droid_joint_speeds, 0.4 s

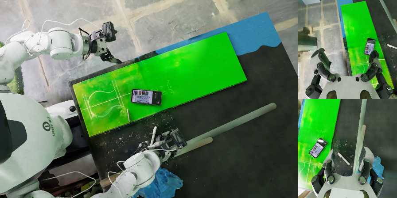R joints -46 -60 70 -109 -57 19 87, 538 -211 218, 67 16 -73, 19 -98 -4, 78. L joints 70 -54 -86 -136 57 23 -82, 456 244 273, 81 -11 -58, -14 -99 0, 120. Camera 451 -128 1162, 5 13 -99, 94 -34 1

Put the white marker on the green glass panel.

[0.65, 0.37, -0.90, 0.19, 0.83, 0.13, -0.01, 0.80, 0.00, 0.00, 0.00, 0.00, 0.00, 0.00, 0.00, 0.00]
